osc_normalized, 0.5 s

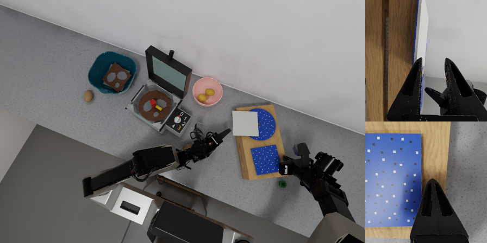R 405 -346 113, 43 26 -86, 51 -86 0, 0. L 414 -82 127, 84 -53 -11, 9 -5 99, 27. Camera 204 38 907, 22 9 -97, 38 -92 0

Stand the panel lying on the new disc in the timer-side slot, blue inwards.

[0.000, 0.000, 0.000, 0.000, 0.000, 0.000, 1.00, 0.186, -0.139, -0.122, -0.064, -0.097, -0.008, 0.44]
